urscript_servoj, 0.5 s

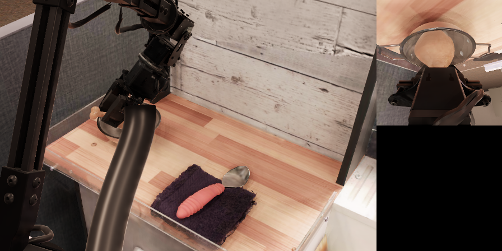R joints 18 36 -1 30 86 43, 283 176 49, -56 34 -75, -58 -82 6, 25. Camera -101 -259 453, 64 48 -60, 61 -80 0
servoj([0.3119, 0.6332, -0.0201, 0.5205, 1.5078, 0.7566])
rq_move(132)

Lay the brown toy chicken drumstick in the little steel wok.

rq_move(48)
